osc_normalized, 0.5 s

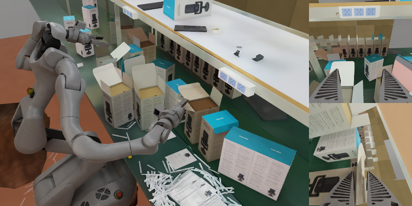R 542 -329 250, 80 57 -16, 23 -4 97, 36. L 334 320 408, 93 -1 -37, -2 -100 -3, 119. Base. Camera -164 -1315 1078, 38 73 -56, 88 -47 0

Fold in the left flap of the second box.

[0.035, -0.006, 0.200, -0.201, 0.034, -0.214, -0.63, 0.000, 0.000, 0.000, 0.000, 0.000, 0.000, -0.98, 0.000, 0.000, 0.000]
